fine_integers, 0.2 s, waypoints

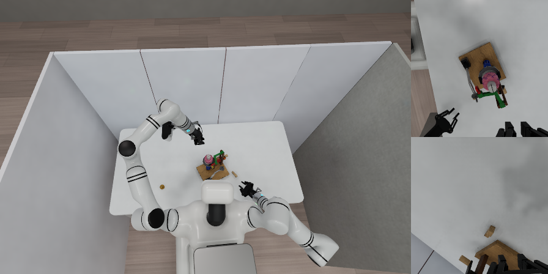R 235 -203 91, 67 38 -63, -71 57 -41, 21. L 385 30 389, 1 -42 -91, 100 -1 1, 16. Camera -120 43 1356, 48 -3 -88, -4 -100 1
23469,-20336,9084,-11602,19339,-239,2122,38529,2995,38948,19968,19641,-4208,1561

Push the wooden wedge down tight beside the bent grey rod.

24745,-20650,7531,-10275,19766,803,2194,38518,2994,38930,19971,19638,-4210,1550
